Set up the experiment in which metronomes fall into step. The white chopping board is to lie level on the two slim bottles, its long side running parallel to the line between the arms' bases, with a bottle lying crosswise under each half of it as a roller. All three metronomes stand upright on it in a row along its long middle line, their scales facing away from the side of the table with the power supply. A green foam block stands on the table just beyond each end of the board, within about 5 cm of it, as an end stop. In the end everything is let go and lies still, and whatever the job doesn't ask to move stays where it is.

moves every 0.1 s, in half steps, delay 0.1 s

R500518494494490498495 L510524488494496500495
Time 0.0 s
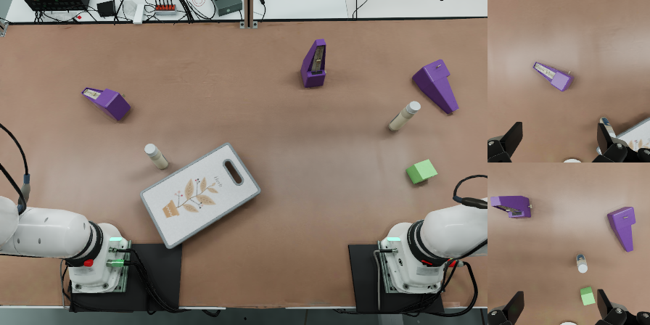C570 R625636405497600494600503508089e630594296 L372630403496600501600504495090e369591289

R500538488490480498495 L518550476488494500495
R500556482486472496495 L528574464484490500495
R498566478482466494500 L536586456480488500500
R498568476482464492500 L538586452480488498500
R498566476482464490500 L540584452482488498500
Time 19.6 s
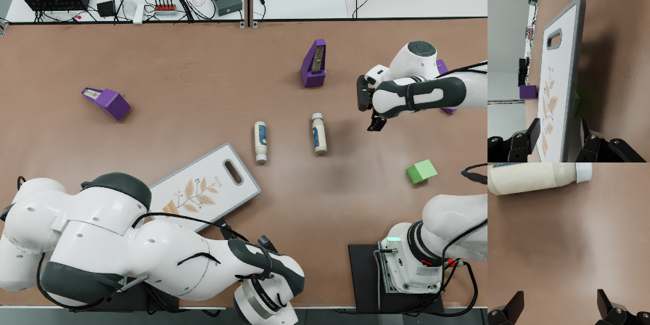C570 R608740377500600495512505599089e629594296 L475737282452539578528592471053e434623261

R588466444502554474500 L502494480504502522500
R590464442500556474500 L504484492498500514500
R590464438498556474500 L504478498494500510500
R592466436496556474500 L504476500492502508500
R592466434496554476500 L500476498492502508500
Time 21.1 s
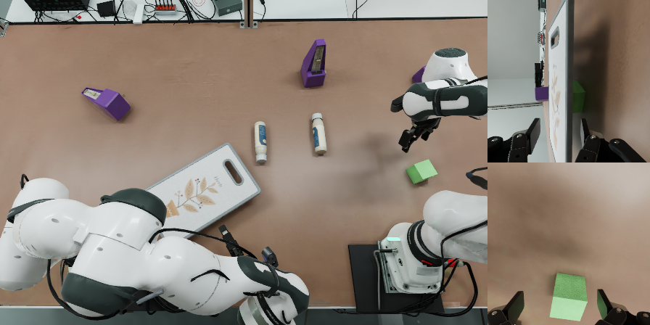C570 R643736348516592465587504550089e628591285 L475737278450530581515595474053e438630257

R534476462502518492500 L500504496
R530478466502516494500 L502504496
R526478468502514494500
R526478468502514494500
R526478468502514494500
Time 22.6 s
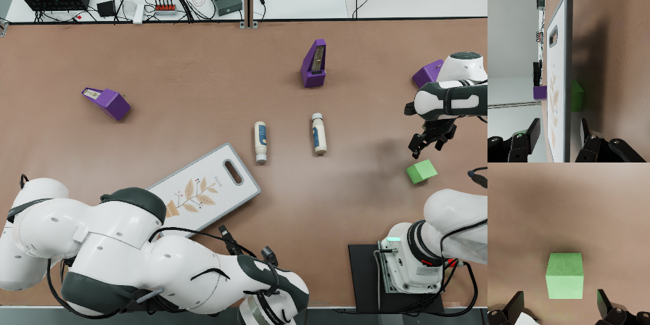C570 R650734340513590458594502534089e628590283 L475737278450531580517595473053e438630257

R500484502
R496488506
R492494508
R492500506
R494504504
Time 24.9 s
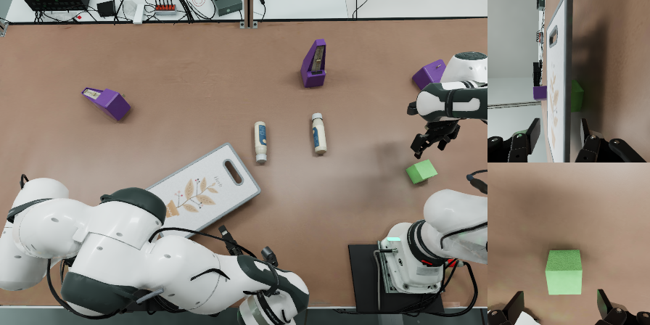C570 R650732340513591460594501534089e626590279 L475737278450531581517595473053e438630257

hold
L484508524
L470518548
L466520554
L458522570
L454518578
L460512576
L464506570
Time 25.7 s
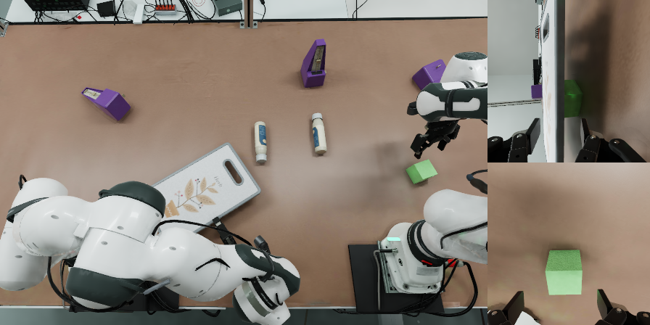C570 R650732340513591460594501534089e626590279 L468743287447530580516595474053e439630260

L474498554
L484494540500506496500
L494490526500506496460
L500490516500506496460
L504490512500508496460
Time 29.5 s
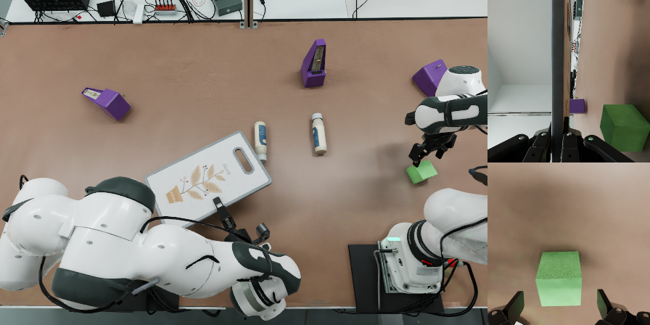C570 R653743335515590459594500534089e631591286 L471722301453508588504600493011e436625260

R500554478 L582520562494514498490
R500542482 L582522560494514498490
R500528488 L582524560496514498490
R498520492 L582524560496514498490
R498514492 L582524560496514498490
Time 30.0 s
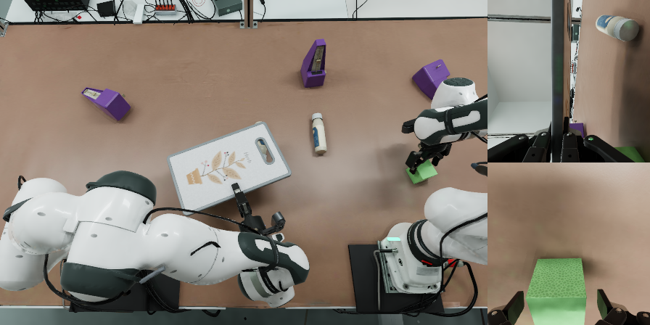C570 R654751332514590459594501533089e636592292 L486722313463510592503600491011e437626263

R496510494 L584522560494514498490
R498510494 L584522560494514498490
R496510494 L586522562494514498490
R498508492 L586522562494514498490
R498506492 L586524564494514498490
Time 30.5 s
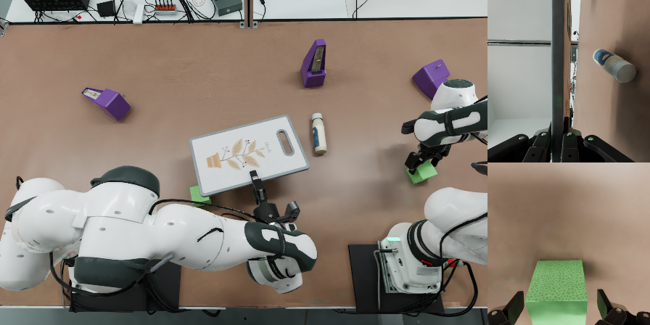C570 R654752332514590460594501533089e637593292 L501722324473511596502599489011e439629266

R500502496500500500460 L586524564494516498490
R500500500500500498460 L586524564494516498490
R500498502500500498460 L586524564494516498490
R500500502500498500460 L588524564494514498490
R500500502500498500460 L588526564494514496490
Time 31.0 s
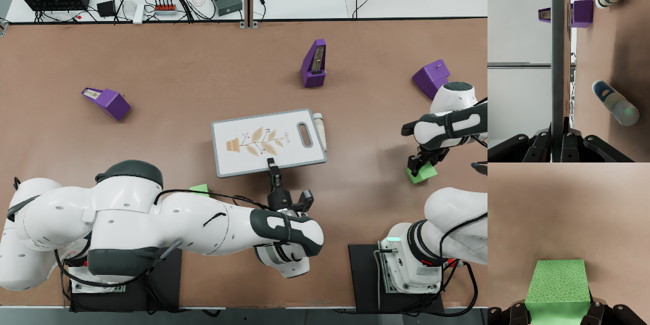C570 R654752331514591460594500533058e637593292 L515723335484513598501599487011e440632270

R500500502500498500460 L590526564494516496490
R498480502500500500460 L586532562496514496490
R498466504 L576536556496512498490
R498454504 L564538548496510498490
R496454504 L548534532496506498490
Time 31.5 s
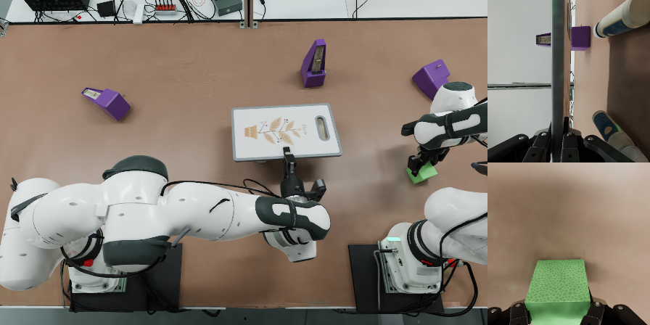C570 R654752331514591460594500533058e636592292 L528724345494515599499599485011e442636274

R496446502 L536536522496504498490
R494444500 L528536516
R492444498 L524536514496504496490
R492448498 L522536516496504496490
R490452498 L520534516
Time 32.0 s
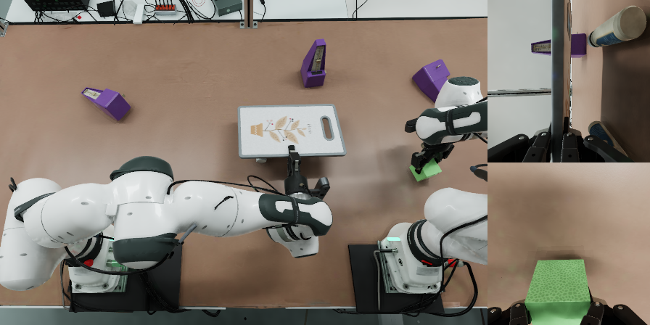C570 R655747332514591460595499533058e633591287 L533728347496515599498599485011e444641275

R490454496 L518532516
R488456496 L518532516
R488458496 L518532516
R488462496 L516530516
R488468496 L516526514
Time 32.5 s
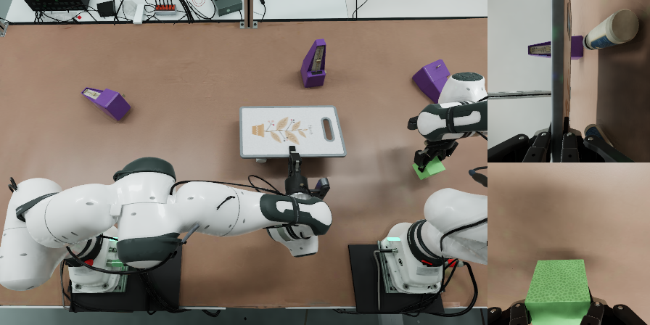C570 R655743332515591460594499533058e630590283 L534731348497515599498599485011e445643276

R488474496 L514522514
R488478494 L514518514
R486480494 L512518514
R490480496 L512518512
R494484498 L510516512
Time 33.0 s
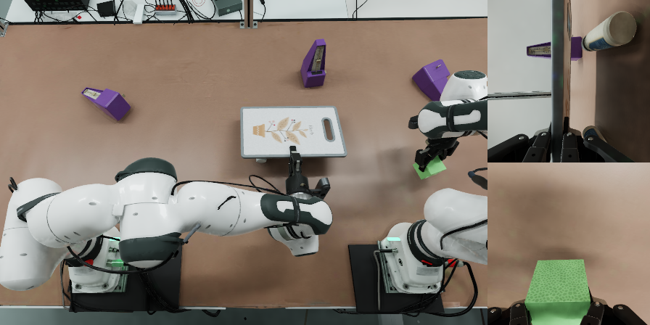C570 R654741331514590460594500533058e628590281 L534732349497516599498599484011e445644276

R496490498 L506512508
L502508504
R500504496 L502502498
R500506496 L500500494
R500506498 L500498494
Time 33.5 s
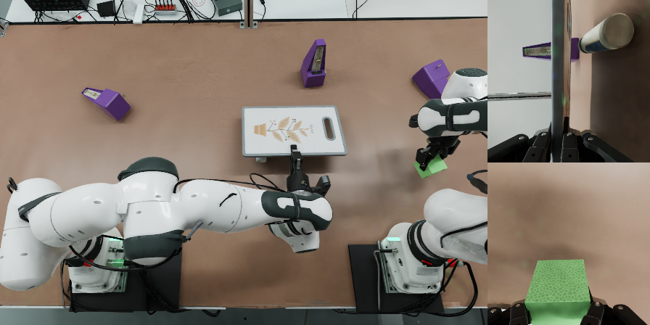C570 R654738331514591460594500534058e626590278 L535734351497517599499599483011e446646277

R500506502 L498498494
R500504502 L498498496
R500504504 L496496498
R500504504 L496496500
R500504504 L496496500
R500504504 L496496500
R500504504 L496496500
R500504502 L496496500
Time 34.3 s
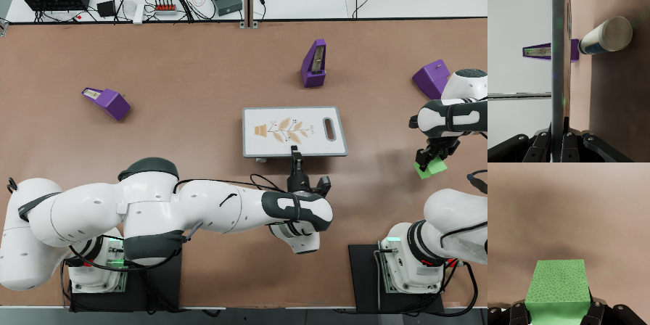C570 R654738331514591460594500534058e626590278 L536734350497517598500599483011e446646277

R500504502 L496496500
R500504500 L496496500
R500504500 L496496500
R500504500 L496496500
R500504500
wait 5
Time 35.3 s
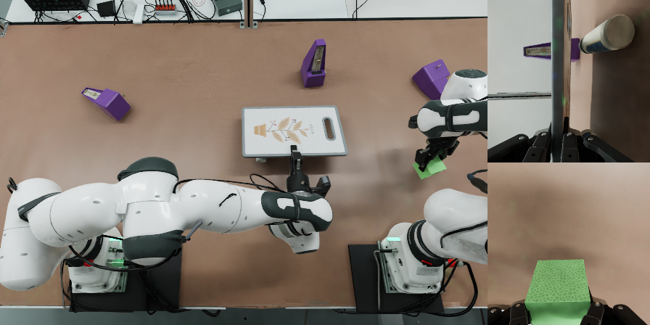C570 R653739331514591460594500534058e626590279 L535734350497517599500599483011e446646277

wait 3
L504512500
L504524502
L506530502
L506538502
L508538504
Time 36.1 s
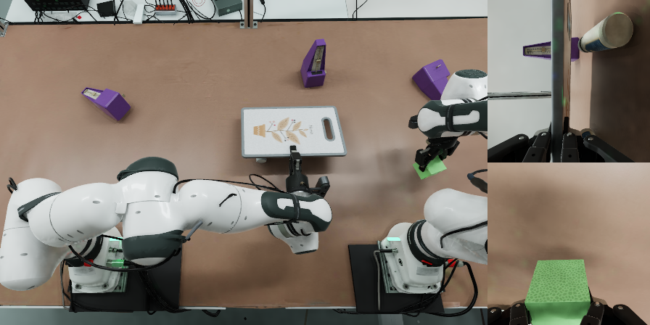C570 R654739331514591460594501533058e627590279 L535734350497517599500599483011e446646277

L512538504
L514532504496502500514
L516530504492500498508
L518530504488500498516
L516536504484500498508
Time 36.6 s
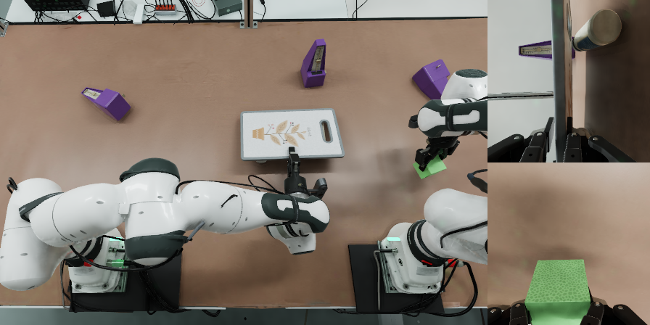C570 R654739331514591460594500533058e627590279 L534738350498517599499599483020e446647277

L512544504478500498513
L510550502476498500509
L506550504474498500514
L504550502474496500507
L502550502474496502508
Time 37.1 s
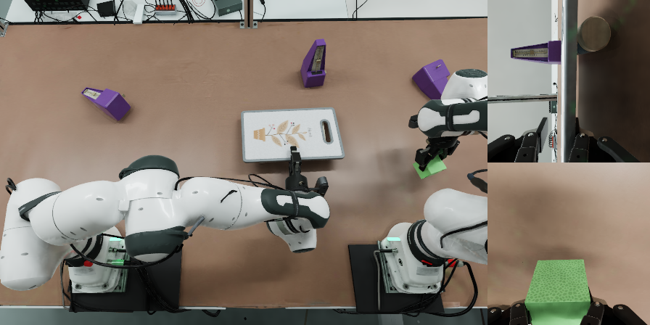C570 R654739331514591460594500533058e627590279 L536741350500523597501597477038e446647279

L500550500474496502500
L498550498476496504500
L498548498478496504500
L498542496480496504500
L498538496482496504500
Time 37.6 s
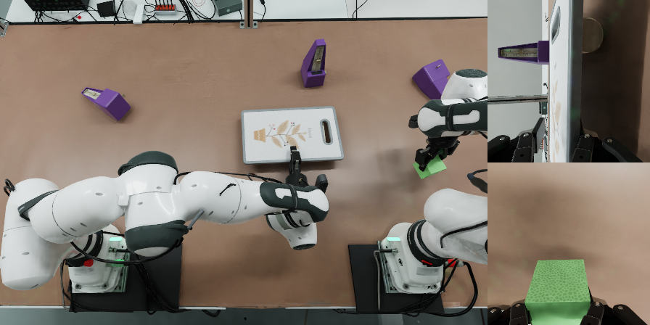C570 R654739331514591460594500533058e627590279 L536744351500529596502596471042e445647281

L498528478484496504500
L498520460486496504500
R486500510500488500490 L490508434482494506500
R470498520500478500490 L478496416480494508500
R444498536500464500490 L456488412472490514500
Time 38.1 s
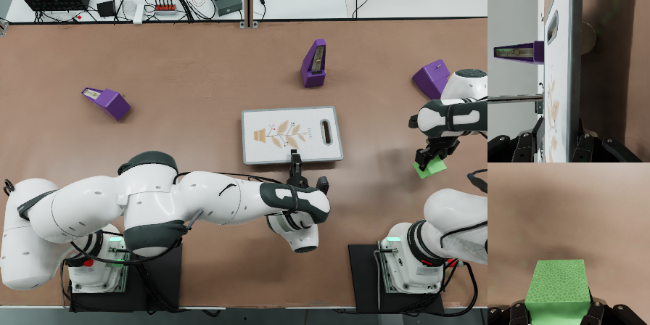C570 R653739332514591460594500534058e626590279 L536745347499533595503595468042e445645281

R424498548500454500490 L436486416466488516500
R412498554500446502490 L414492432458484518540
R410500556498444502490 L400498446454482520540
R412500556498444502490 L390504458448480520540
R412500554498444504490 L390510464446480520534
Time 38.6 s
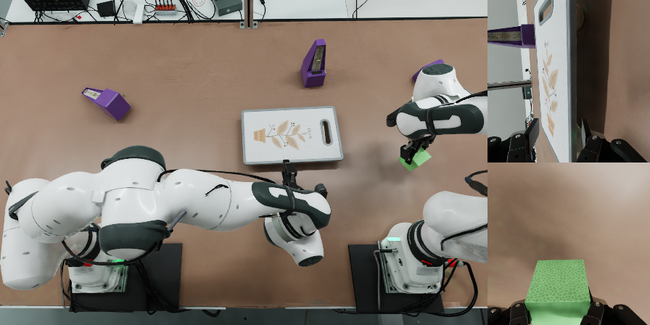C570 R641738340526591466581498558058e624590281 L526739334489547588499588453062e440633280

R412500554496444504490 L394512464444482518522
R412500554496444504490 L398512460442484514509
R412500554496444504490 L400512454442484512500
R410502554496444504490 L402508452442484510500
R410502552496444502490 L406506450442484508500
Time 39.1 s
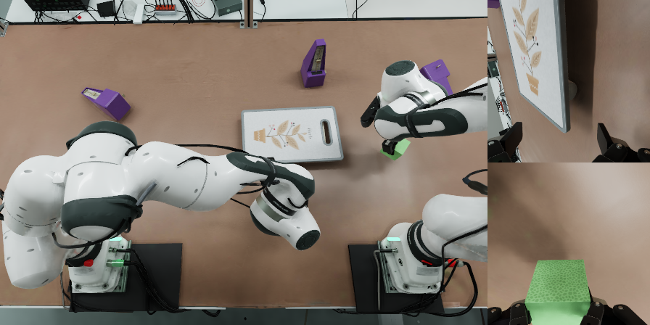C570 R625738350535591477558498581058e624591285 L506737330473566569499572431090e430620286

R410500552496444502490 L410504450442484506500
R410500552494444502490 L412502450444482504500
R410500552494444502490 L414498450444482502500
R410506550494446502490 L418496450444482500500
R410512550494446500490 L420494450444484498500
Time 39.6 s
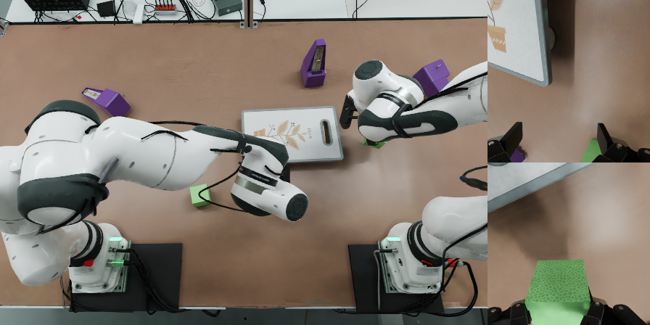C570 R610738361541591491528497596058e624593293 L487736324460581544505549413090e418609290

R416532542494450500490 L424494450444484496500
R426546536492456500490 L430492452446484494500
R444544522492468502490 L456494460458488492500
R464546510492482502490 L468494464464490490500
R478542506494490500490 L480496464466492488500
